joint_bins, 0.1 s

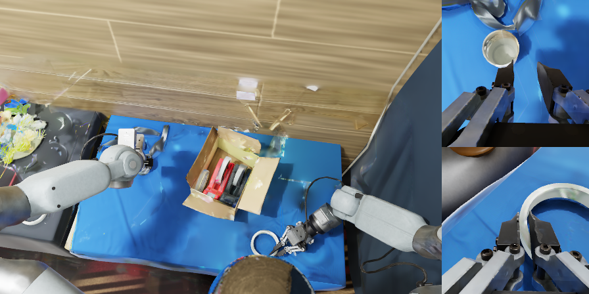R joints -157 -44 83 82 45 34 -59, 300 -110 3, -47 67 -57, 82 58 -1, 9. L joints 111 34 -57 -107 -141 16 -35, 533 331 116, 45 4 -89, 8 -100 0, 23. Camera 42 53 1181, 47 3 -88, 10 -99 2

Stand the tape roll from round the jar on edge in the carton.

137 134 129 136 132 122 123 0 128 128 128 128 128 128 128 62
